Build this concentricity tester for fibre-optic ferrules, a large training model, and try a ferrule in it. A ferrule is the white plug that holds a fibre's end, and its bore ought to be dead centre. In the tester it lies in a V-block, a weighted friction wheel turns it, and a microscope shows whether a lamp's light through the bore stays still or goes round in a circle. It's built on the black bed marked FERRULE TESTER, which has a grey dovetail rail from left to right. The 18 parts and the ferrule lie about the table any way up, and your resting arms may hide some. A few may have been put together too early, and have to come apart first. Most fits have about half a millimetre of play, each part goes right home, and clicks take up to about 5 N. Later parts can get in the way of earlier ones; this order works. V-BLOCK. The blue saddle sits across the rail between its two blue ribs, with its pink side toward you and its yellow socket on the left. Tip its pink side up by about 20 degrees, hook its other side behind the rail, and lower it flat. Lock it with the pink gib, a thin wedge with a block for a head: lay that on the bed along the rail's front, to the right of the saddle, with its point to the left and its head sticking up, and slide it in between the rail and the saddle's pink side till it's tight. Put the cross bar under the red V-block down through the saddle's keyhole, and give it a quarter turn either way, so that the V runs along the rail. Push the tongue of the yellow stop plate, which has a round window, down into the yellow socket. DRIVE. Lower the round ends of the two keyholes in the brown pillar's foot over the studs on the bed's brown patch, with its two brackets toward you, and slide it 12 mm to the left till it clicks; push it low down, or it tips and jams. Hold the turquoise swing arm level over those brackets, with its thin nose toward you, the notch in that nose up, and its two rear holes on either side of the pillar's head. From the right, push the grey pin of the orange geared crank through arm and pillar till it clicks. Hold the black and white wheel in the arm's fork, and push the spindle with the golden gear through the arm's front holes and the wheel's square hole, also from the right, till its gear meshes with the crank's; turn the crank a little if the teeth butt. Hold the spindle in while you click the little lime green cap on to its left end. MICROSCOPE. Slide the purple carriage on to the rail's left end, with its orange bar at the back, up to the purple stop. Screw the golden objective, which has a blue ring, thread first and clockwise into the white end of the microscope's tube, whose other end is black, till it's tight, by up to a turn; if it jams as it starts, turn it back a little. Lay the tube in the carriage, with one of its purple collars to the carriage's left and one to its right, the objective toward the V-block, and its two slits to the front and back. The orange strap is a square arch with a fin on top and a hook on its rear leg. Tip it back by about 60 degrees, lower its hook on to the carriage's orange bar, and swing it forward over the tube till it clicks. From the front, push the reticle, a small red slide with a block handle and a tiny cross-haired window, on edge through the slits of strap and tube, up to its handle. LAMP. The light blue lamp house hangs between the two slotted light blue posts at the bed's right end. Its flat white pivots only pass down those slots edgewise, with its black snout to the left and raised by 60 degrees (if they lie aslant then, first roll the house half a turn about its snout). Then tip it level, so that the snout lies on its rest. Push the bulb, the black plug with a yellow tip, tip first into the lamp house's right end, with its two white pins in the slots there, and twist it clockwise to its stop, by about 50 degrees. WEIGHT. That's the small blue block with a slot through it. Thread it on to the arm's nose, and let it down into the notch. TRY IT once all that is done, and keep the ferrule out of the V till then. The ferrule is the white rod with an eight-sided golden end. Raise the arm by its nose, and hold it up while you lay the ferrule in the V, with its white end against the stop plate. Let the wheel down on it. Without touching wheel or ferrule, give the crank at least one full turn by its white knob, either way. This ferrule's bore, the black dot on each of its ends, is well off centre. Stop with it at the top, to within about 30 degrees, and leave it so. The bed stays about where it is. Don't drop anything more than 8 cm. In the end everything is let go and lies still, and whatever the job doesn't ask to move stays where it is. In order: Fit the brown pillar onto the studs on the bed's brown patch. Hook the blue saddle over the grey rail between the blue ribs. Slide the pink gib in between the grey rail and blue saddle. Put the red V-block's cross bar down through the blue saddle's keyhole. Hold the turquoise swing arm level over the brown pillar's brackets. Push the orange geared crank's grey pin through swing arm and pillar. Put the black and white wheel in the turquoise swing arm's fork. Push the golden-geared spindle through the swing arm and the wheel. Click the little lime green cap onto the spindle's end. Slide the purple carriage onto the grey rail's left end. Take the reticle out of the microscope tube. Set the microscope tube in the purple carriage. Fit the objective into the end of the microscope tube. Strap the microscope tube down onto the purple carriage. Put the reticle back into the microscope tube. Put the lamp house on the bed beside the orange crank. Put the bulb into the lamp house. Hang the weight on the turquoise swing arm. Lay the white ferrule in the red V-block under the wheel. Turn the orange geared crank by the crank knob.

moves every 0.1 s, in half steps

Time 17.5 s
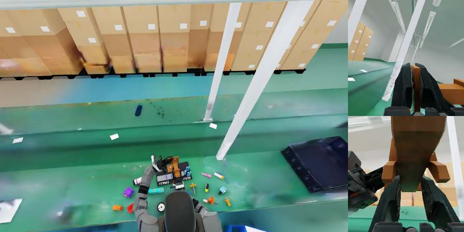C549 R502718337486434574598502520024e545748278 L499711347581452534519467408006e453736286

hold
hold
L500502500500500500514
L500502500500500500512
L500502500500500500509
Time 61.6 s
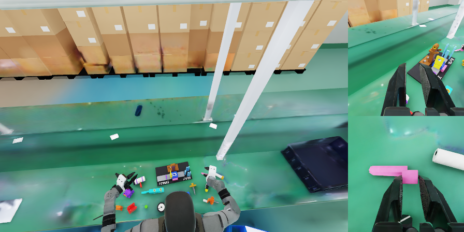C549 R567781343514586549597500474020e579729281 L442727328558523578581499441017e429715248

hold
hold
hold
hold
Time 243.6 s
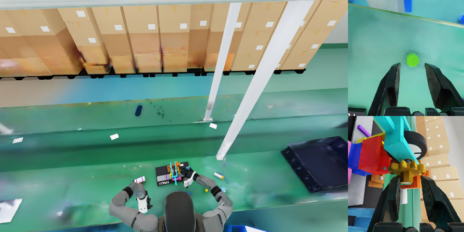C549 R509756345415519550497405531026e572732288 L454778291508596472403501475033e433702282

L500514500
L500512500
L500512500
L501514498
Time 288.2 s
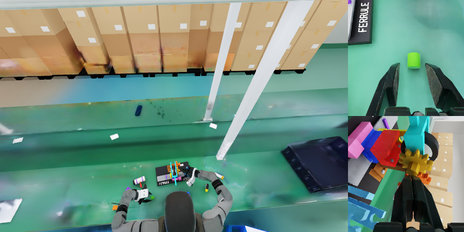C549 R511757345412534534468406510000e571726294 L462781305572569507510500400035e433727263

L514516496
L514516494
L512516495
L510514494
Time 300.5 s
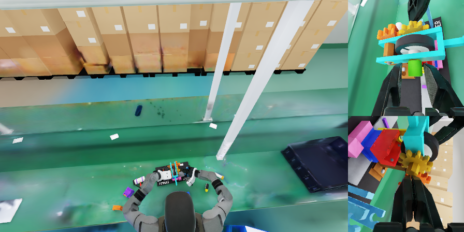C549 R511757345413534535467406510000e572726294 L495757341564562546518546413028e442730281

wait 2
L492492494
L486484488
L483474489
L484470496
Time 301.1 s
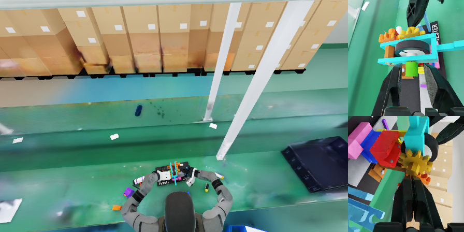C549 R510757345412534534468406510000e571726294 L495753339566561545517546413028e440729280

R504502502 L480470499498496504500
R504502502 L473468499495492504500
L459454501489488494472
L447440501483484484472
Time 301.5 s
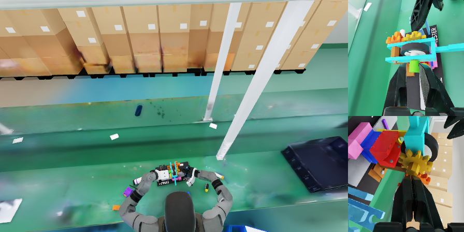C549 R510757345412534534468406510000e571726294 L492746338566561544520542412008e438727279

L451450499477484476485
L462470495471484473500
L471508496468484471500
L470534497467482473500
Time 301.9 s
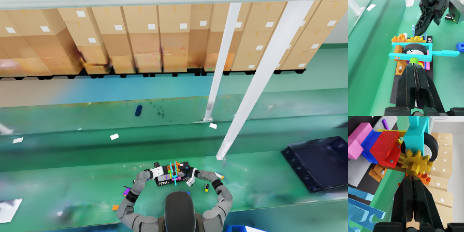C549 R510757345412534534468406510000e571726294 L488742336573555539531524408000e437726277

L478554502472482476500
L485554508480486482500
L488544509486488488500
L490540510489490494500
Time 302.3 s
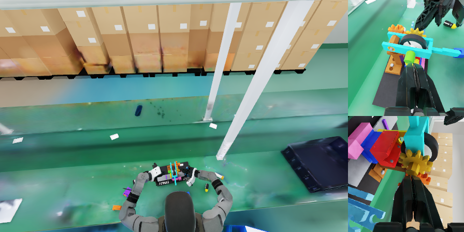C549 R510757345412534534468406510000e571726294 L487749337578550538539509408000e439730275

L494540508490492497500
L494532506494494499500
L493530505493496501500
L493528505495496502500
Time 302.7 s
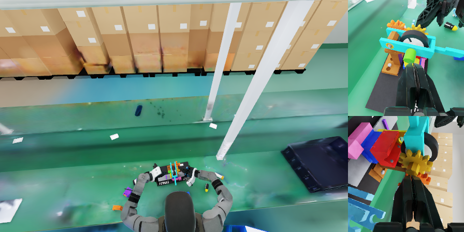C549 R510757345412534534468406510000e571726294 L488753337579548538541505409000e440732275

L491526504495496502500
L494520506
L495520504497498505500
L500520504497498505500
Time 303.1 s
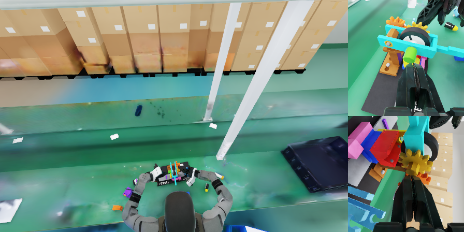C549 R511757345412534534468406510000e571726294 L489754338580547538541504409000e441733276

L499516506497496505500
L501516507497496505500
L494516506497496505500
L493514505497498505500
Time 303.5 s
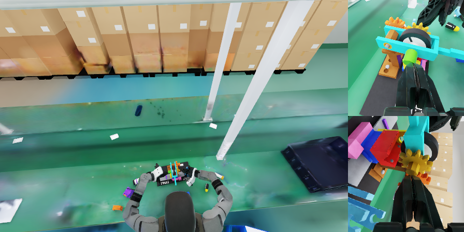C549 R511757345412534534468406510000e571726294 L490755339579547538541504409000e442734276

L489512503497498505500
L490510501497498505500
L490510501497498505500
L490510501497498505500
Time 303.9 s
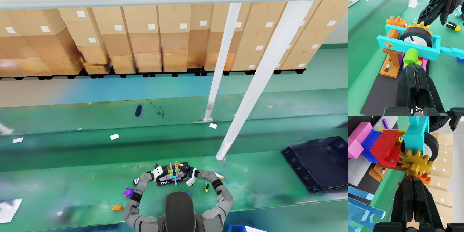C549 R511757345412534534468406510000e571726294 L490756339579548538542504409000e442734277

L490510501497498505500
L493506501
L496504500
hold
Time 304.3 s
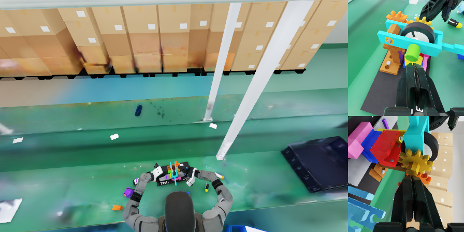C549 R511757345412534534468406510000e571726294 L489757339578550538542503409000e442734277

hold
hold
L505500503
L511500506
L516502504
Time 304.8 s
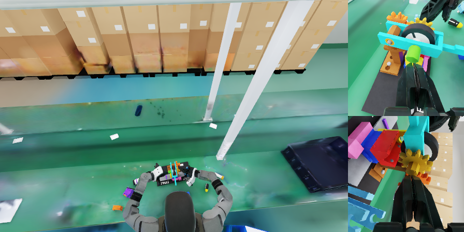C549 R511757345412534534468406510000e571726294 L490757339578550538542504409000e442734277

L519502503
L519498499501502498500
L521490495503506495500
R496500498 L521488495504508493500
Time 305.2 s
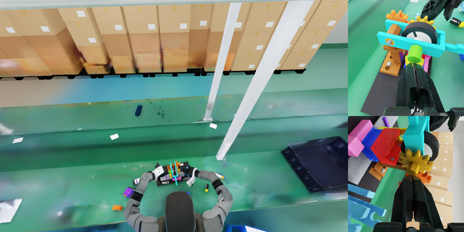C549 R511757346413534535467406510000e572726294 L491757340577551539543504410000e443734278

R496500498 L522488493504508493500
R496500498 L521490495504506493500
R496498495 L518490496503504495500
R496498495 L510494499502502496500
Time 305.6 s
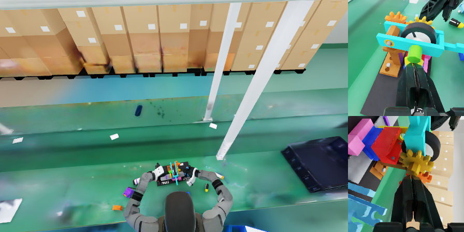C549 R511758346413534536467406511000e572726294 L491757340577551538542504409000e443734278

R495498497 L503498499501500498500
R496498495 L500500500
R495498497 L496500500
R496498498 L492498498
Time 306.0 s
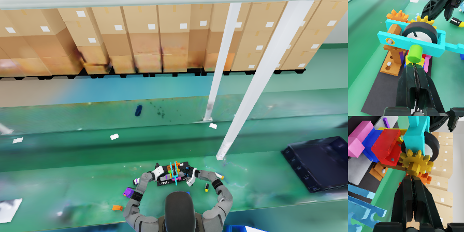C549 R511757345413534534467406510000e572726294 L490757340577551539543504410000e443734278

L495496497
L494494494
L493494496
L491492495
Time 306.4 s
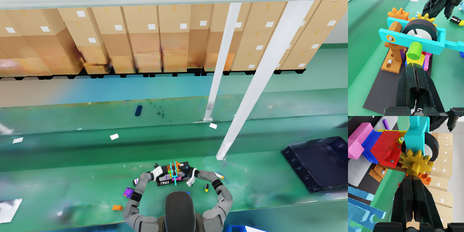C549 R510757345412534534467406510000e571726294 L489757339577551539543505410000e442734277

L494488494
L494490494
L498492495
L502494496
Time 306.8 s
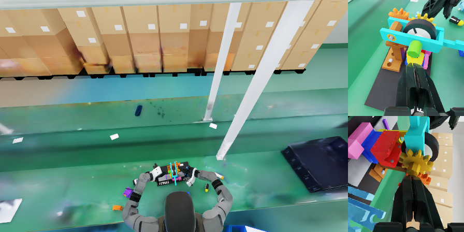C549 R510757345412534534467406510000e571726294 L487757339577551539542505410000e441733276

L503494499
L503494499
L503494499
L503496499
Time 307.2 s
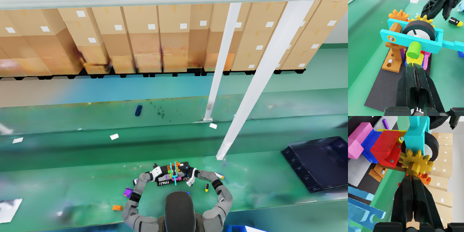C549 R510757345412534534468406510000e571726294 L488756339577550539542505410000e441733276

hold
hold
hold
R515500501 L491502491490500510540
R529500504 L482502483480498521540
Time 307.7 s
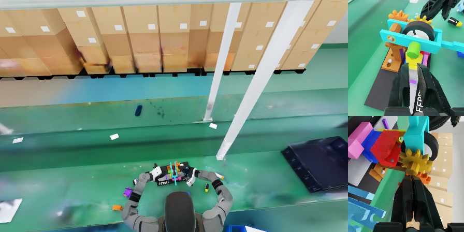C549 R511757345412533534468406510000e572726294 L487756338576553538542504409020e441732276

R529494502494506508500 L475512475469498529540
R522492501489514517500 L477522467463496530520
R520482501483522527500 L476530464461494534507
R521472507482526529500 L473532465463492535500
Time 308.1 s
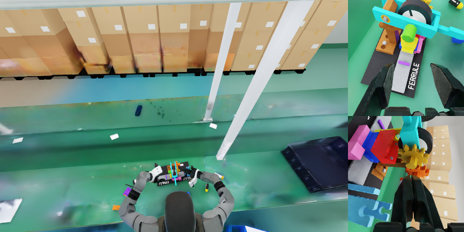C549 R515756344412527539479404520000e574727291 L483758334564572527544495410050e438726280

R528464515482530529500 L470534468465492536500
R533460518482530529500 L465534472466490538500
R542458523484532530500 L459532480468488539500
R550456525484532530500 L450532487468484542500
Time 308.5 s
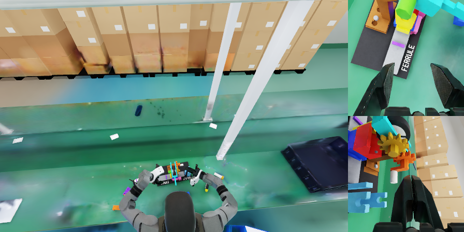C549 R520750347416517552501405532000e577727286 L479761329548587514549488413050e439721285

R557456524483534527500 L438528496470482543500
R562454524481534526500 L432524504472478544500
R566454522481532526500 L419520511474478540500
R567456520481532526500 L408516514476476540500
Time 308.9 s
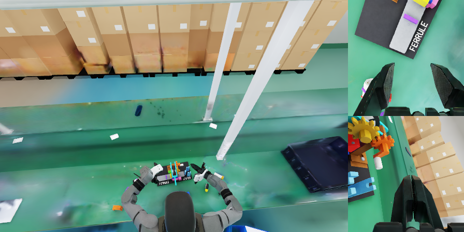C549 R530743350426511566523412541000e581726281 L469764330526596504559487420050e441715291

R549470515488522518500 L426512510484480530500
R543474509489518517500 L424508507486480526500
R545476509487518516500 L419504502487480525500
R550476504485520515500 L410498506488480526500
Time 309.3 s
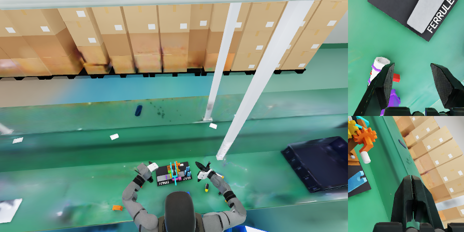C549 R538739352433509574538419544000e584723277 L458765331513599496568489428050e443712294

R548476503485520515500 L404500496490478527500
R546478500484518517500 L402500488488478526500
R546478500484518517500 L400498483488476526500
R532482499490512510500 L428496491492482519500
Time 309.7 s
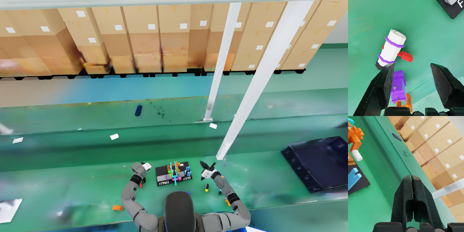C549 R545735352440510579550427547000e587719273 L444765329502599490577492437050e442709293

R537484495485512515500 L432498484492482519500
R545484488478516520500 L427500475491482520500
R550486479471518525500e519442474 L421502465490480522500
R542484477470516527500e516434475 L423506461490482519500
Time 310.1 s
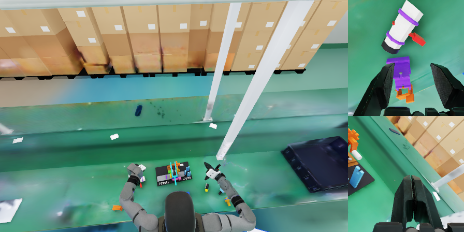C549 R552734349446515583562441552000e589712269 L434766324496599484583495444050e440709292

R533486472469512529500 L431508459490482519500e490490490
R527490467469510529500 L432508457490482519500e490490490
R515488463467506528500 L454506466491486513500
R507486461469502529500 L471502482494492511500
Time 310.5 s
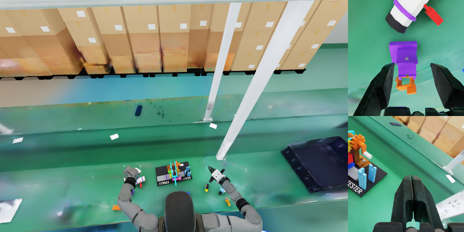C549 R557735342448526581574466558000e590701266 L427767318491597478587497450050e439708290

R499478463474500531500 L480498494498496508500
R496472470482498529500 L485496499501496507500
R492466482490496522500 L487496500502496505500
R491466488495494518500 L487496500500496504500
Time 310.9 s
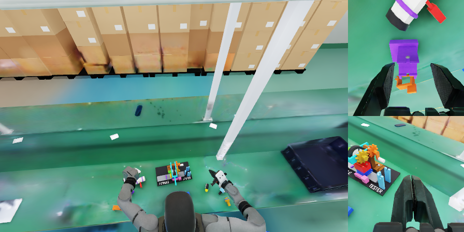C549 R557732336444528578578487561000e590695263 L426767318490597478587498451050e439708290

R495478488495494513500 L489496499
R498484487494494511500 L491498500
R501490489494496506500
R504494488494498506500
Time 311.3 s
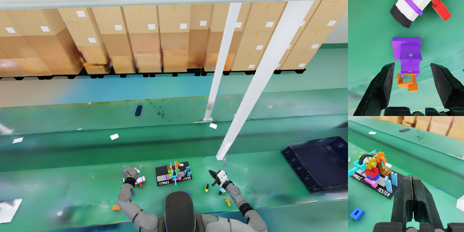C549 R556729334440526576577495563000e590695260 L425767318489597478588499452050e439708290

R501494489494498506500
R501494489494498506500
R503496490495498504500
R504500493
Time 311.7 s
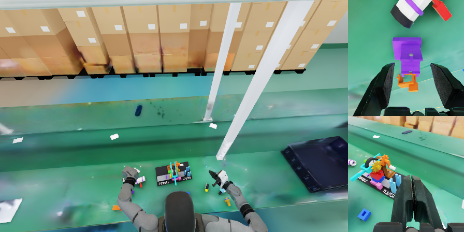C549 R555727333438524574576500564000e590696258 L425767318489597478588499452050e439708290

R506504497 Le501490503
R505506498 Le501490503
R507506499 L502502496
R507506499 L498504495
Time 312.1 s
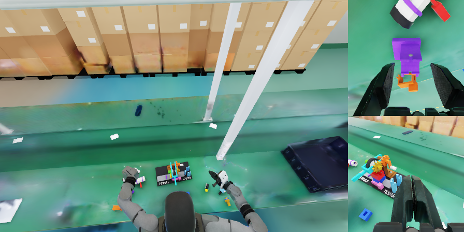C549 R555727332437524574576500565000e590696258 L425767318489597478587499451050e439707291

R505506498
R503504499
hold
hold
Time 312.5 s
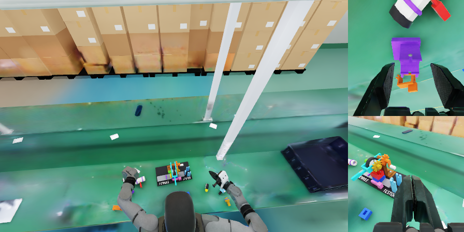C549 R555728332438525574577500564000e590696258 L425767318489597477588499452050e439707291

hold
hold
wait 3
L497514496
L495528493499498502500
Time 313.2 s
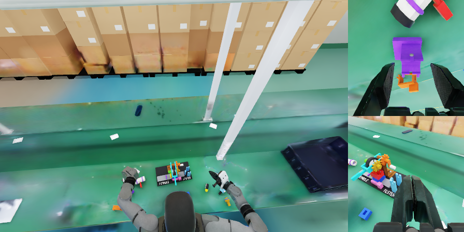C549 R555728332438525574577500564000e590696258 L424768317488597478588500452050e439707291

L498528492
L502526496
L502524496
L502524496
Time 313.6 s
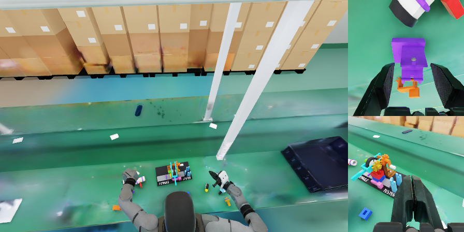C549 R555728332438525574577500564000e590696258 L423773316488597477588500453050e439710290

L503516499
L503514499
L504514497
L505516496
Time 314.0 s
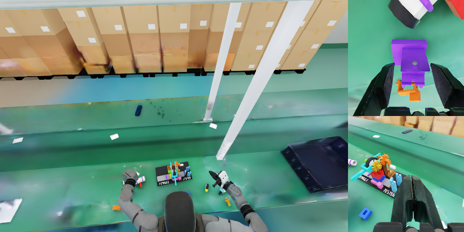C549 R555728332438525574577500564000e590696258 L423775316488597478588500453050e439711290

L504516497
L504518497
L504516497
L504510497498500499460
